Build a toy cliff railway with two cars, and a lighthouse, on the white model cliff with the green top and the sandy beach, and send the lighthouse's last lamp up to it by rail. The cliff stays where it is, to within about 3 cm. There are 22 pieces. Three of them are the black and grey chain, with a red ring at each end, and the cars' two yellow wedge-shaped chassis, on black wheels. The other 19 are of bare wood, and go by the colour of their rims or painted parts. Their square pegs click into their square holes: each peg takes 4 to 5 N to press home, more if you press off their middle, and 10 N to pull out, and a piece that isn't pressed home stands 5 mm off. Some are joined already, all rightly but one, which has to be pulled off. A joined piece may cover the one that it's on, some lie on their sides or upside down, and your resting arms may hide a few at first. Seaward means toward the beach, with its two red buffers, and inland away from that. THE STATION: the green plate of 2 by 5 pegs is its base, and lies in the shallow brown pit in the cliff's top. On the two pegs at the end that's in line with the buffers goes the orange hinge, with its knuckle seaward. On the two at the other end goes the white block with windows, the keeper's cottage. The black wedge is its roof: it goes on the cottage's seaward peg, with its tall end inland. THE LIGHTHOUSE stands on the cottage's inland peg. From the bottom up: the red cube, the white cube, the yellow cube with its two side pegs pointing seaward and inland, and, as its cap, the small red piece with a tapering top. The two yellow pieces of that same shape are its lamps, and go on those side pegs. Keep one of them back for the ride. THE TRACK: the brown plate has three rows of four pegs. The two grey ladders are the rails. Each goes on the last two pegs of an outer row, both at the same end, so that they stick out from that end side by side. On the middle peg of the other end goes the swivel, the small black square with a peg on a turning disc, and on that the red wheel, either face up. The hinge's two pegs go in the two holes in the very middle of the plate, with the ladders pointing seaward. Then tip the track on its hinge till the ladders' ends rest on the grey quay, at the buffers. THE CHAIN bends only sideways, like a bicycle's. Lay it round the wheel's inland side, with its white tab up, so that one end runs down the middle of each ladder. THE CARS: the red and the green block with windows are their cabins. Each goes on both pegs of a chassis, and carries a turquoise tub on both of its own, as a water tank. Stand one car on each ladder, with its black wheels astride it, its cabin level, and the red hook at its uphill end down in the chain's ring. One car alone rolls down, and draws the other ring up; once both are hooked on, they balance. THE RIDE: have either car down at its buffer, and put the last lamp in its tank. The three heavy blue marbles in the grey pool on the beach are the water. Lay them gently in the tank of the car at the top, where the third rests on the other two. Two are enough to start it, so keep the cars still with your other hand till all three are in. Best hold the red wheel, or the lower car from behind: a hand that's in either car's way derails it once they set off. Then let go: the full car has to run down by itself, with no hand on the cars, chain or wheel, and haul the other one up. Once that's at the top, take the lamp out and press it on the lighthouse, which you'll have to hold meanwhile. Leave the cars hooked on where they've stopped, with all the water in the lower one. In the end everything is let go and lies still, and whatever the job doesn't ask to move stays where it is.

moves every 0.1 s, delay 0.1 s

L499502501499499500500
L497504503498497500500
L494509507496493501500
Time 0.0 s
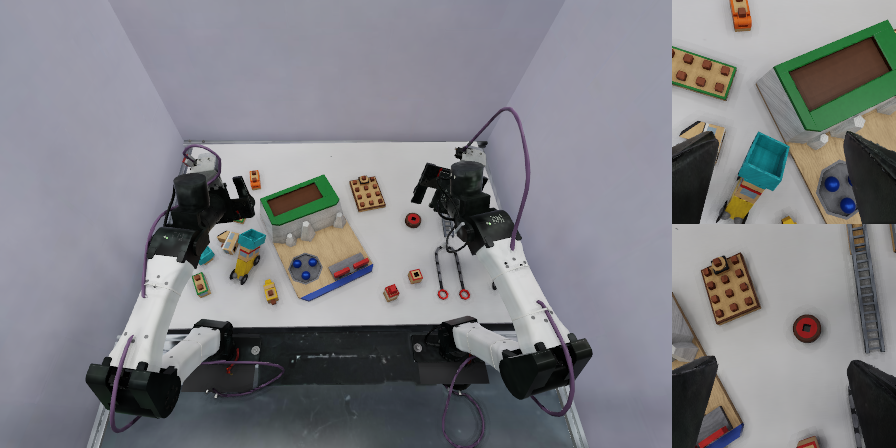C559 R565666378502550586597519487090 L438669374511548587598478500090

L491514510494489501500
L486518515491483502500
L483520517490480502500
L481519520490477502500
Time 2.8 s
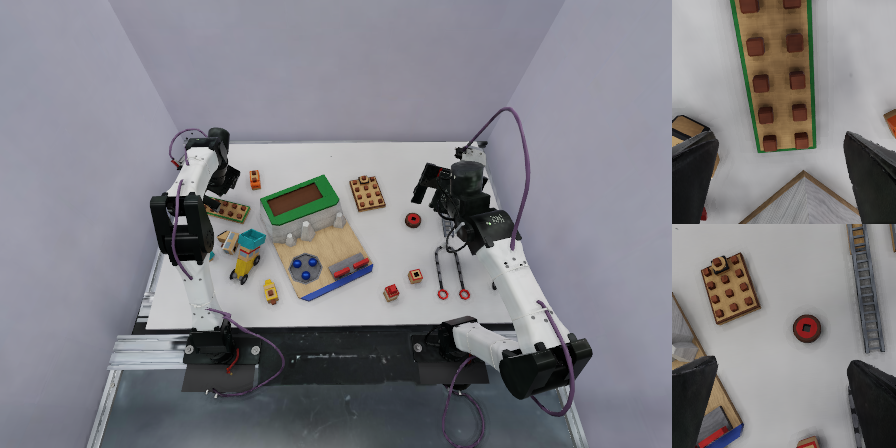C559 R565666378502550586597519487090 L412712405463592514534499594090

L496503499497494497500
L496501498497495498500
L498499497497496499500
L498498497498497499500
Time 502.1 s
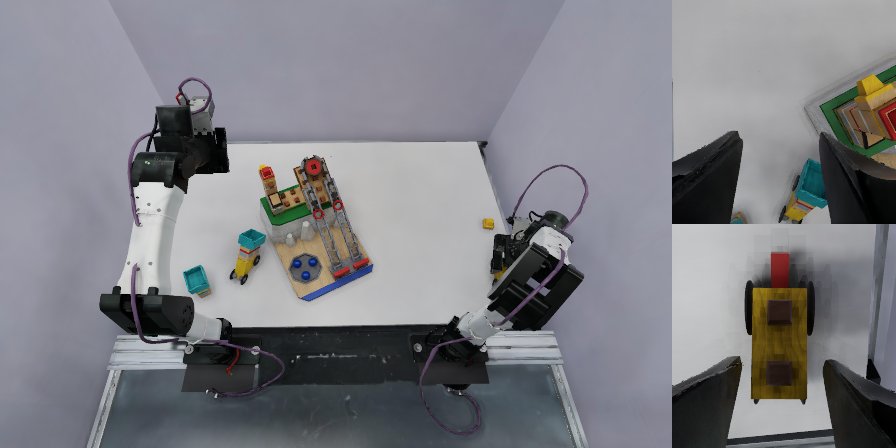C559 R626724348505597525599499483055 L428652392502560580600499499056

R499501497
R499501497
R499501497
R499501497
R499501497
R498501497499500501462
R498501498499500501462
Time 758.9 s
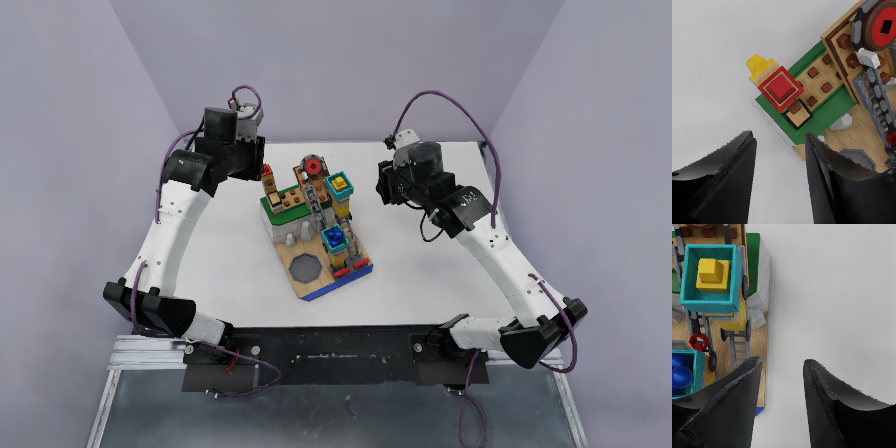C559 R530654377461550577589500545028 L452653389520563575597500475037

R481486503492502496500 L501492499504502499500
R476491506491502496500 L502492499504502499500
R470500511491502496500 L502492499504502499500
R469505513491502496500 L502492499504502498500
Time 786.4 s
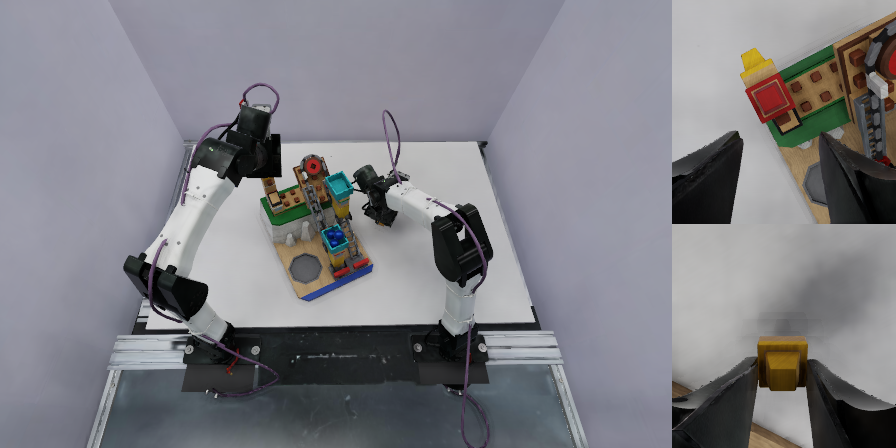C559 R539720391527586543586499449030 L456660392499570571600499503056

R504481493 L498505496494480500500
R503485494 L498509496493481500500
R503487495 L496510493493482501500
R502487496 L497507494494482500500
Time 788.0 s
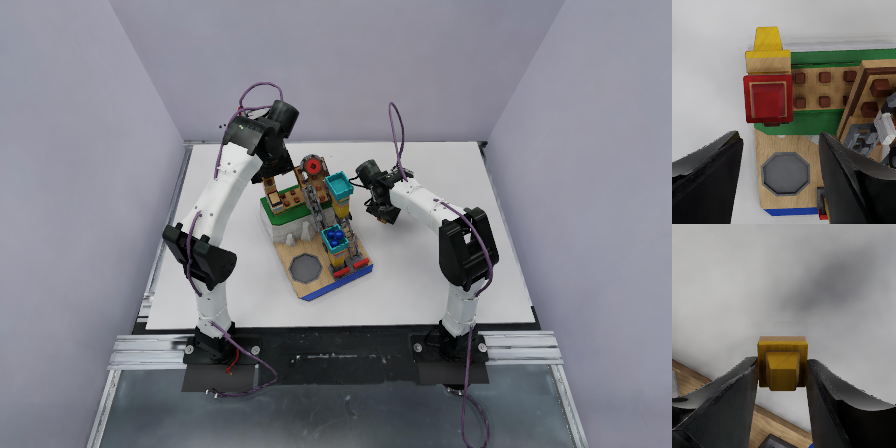C559 R540714390526587542586499449030 L458667393476581554590498543056

R501503499 L496498494499498504500
R501503499 L496498495500499504500
R501503499 L497497495500499503500
R501503499 L497498496500499503500
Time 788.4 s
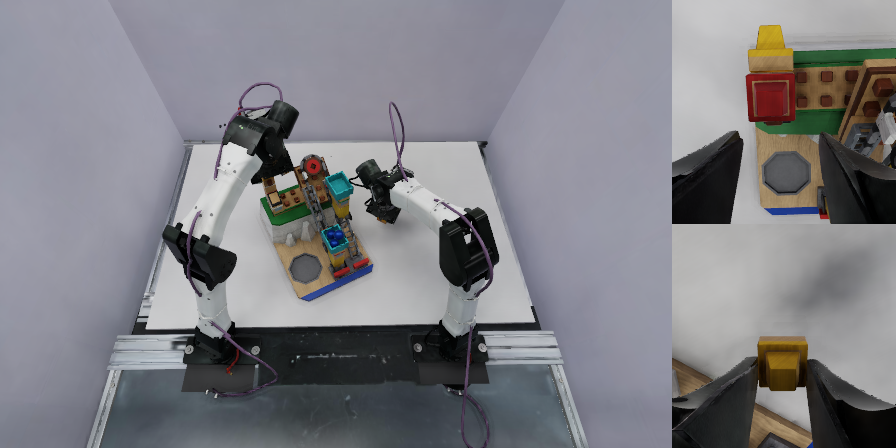C559 R540714390526587542586499449030 L458667393476581553590499543056

R501503499 L497498496500499503500
R501503499 L497498495500499503500
R501503499 L497498495500499503500
R501503499 L497498496500499503500
R501503499 L498498496500499503500
R501503499 L497498496500499503500
R501503499 L497498495500499503500
R501502499 L497498496500499503500
R501503499 L497498495500499503500
R500502499 L497498496500499503500
R500503499 L497498496500499503500
R500502499 L497498495500499503500
R500502499 L497498495500499503500
R500502499 L497498496500499503500
R500502499 L497498496500499503500
R500502499 L497500497500499503500
R500502499 L496501498500499503500
R500502499 L495506500500499503500
R500502499 L494511503501499503500
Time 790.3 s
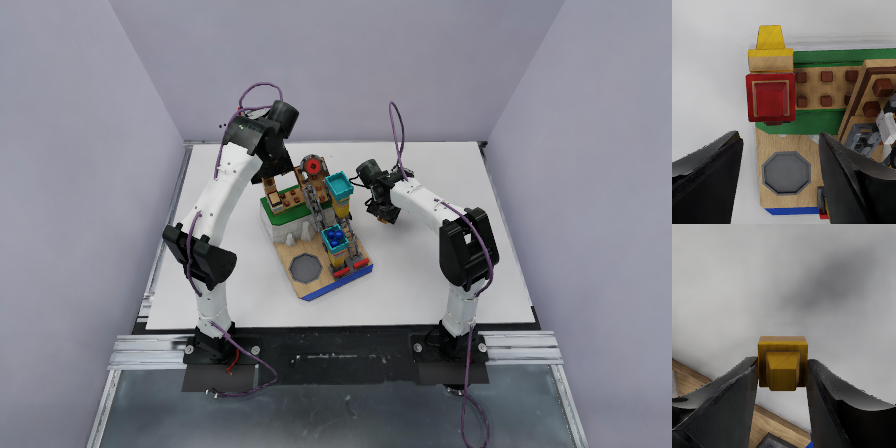C559 R540714390526587542586499449030 L458667393476581553590499543056

R500502499 L492513506501499503500
R500502499 L492508507503499503500
R500502499 L492497506505499502500
R500502499 L491495505505499501500
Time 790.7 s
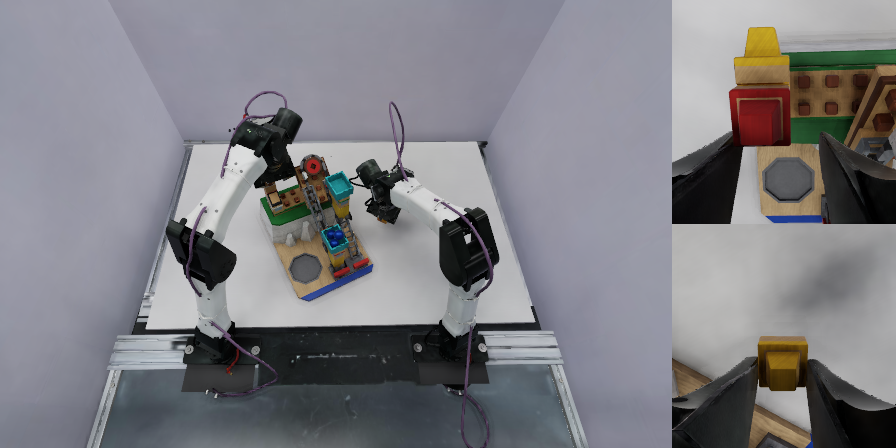C559 R540714390526587542586499449030 L458675395474582550590501544056

R500502499 L490494503504500502500
R500502499 L490495502503500502500
R500502499 L490496501503500502500
R500502499 L491497501503500502500
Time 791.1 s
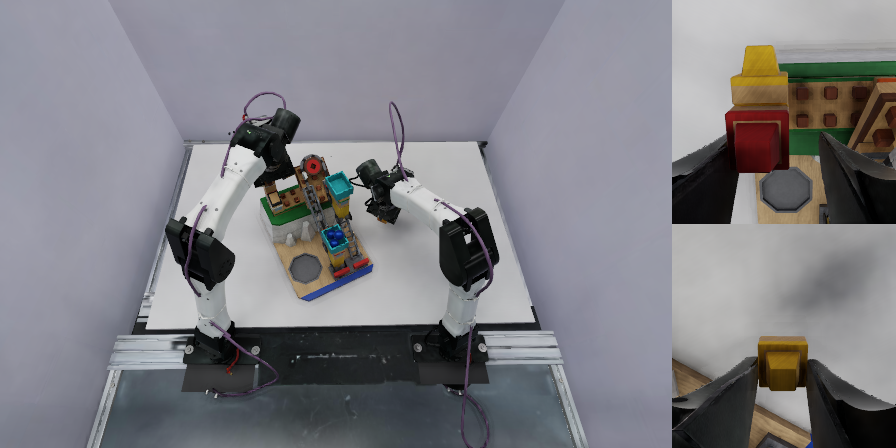C559 R540714390526587542586499449030 L457676397474582552590501544056

R500502499 L492497500
R500502499 L492494500
R501502499 L492492499
R501502499 L493492498
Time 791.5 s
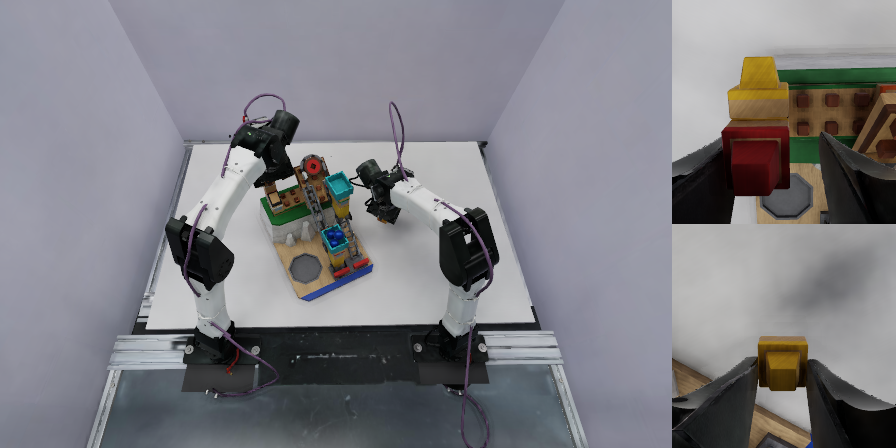C559 R540714390526587542586499449030 L456678398474581552590501544056

R501502499 L493491496
L494490496
R500502499 L493490495
L493490495
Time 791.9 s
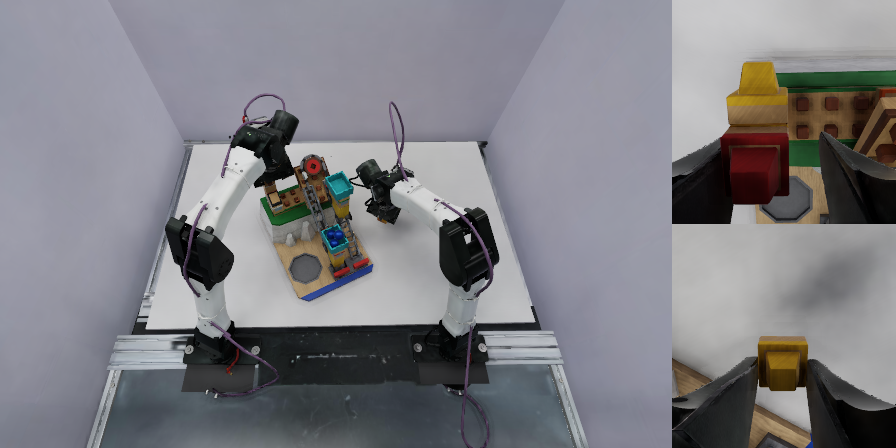C559 R540714390526587542586499449030 L456679399474581552590500544056

L493490495
R501502500 L493490495
L494490494
L494490495
L494490495
L494490494
L494490494
L494490495
L494490495
L494490495
L494490495
L494490495
L494491495
L494493495
L495497496
L495499497
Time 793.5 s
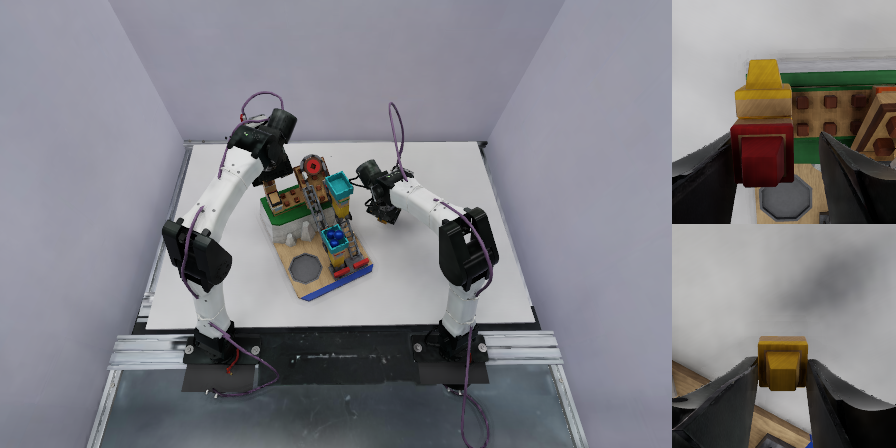C559 R540715390526587542586498449030 L456676398475580554590499544056

L495500497
L495500498
L495500498
L495499498
L493499497499499502500
L491498496498498503500
L491498496498498503500
L493498496499498503500
L496498498499499502500
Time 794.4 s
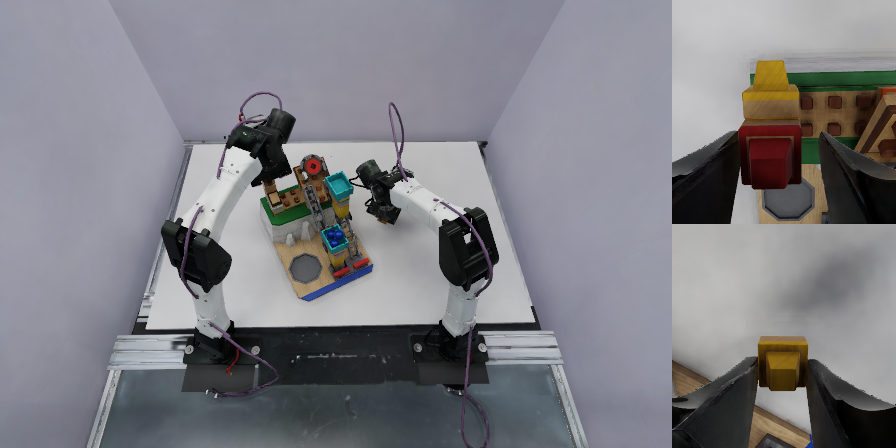C559 R540715390526587542586498449030 L455676398474581553590500544056

L497498499500499501500
L498498499
L498498499
L498498499
L498498499
L498498499
L498498499
L498498499
L498498500
L498498500
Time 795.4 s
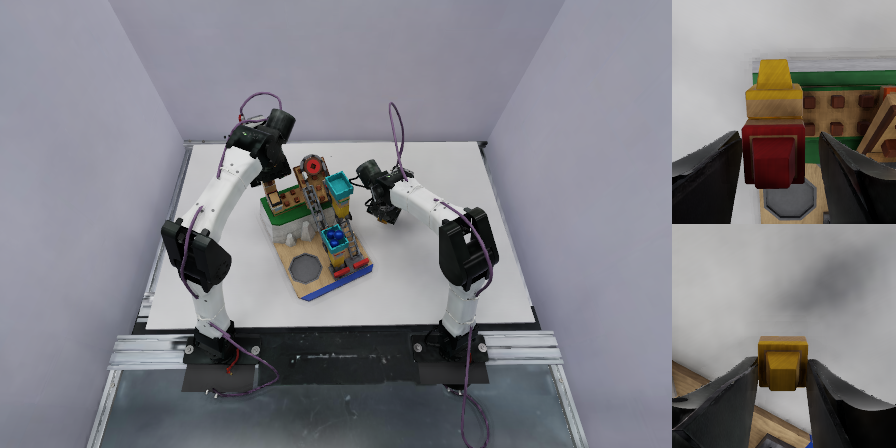C559 R540715390526587542586498449030 L455676397474581553590500544056

L498498500
L498498500
L498498500
L498498500
L498498500
L498498500
L499498500
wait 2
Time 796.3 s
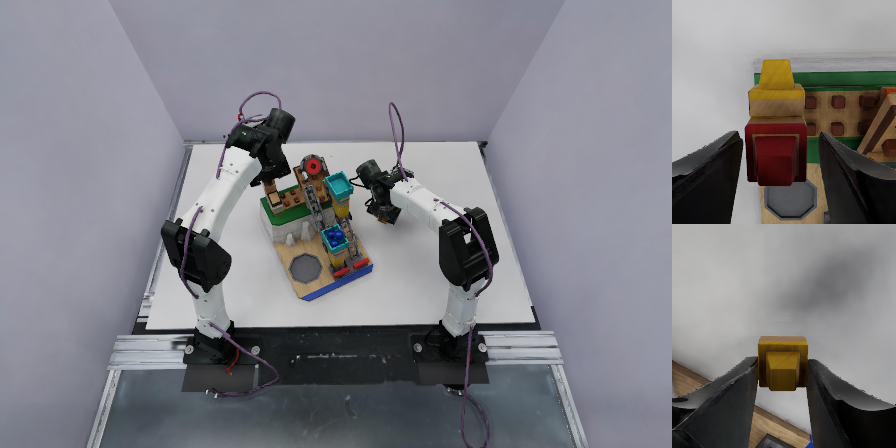C559 R540715390526587542586498449030 L454676397473580553590501544056

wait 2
L500500500
L499500500
L499500500500500500462
L500501500500500500462
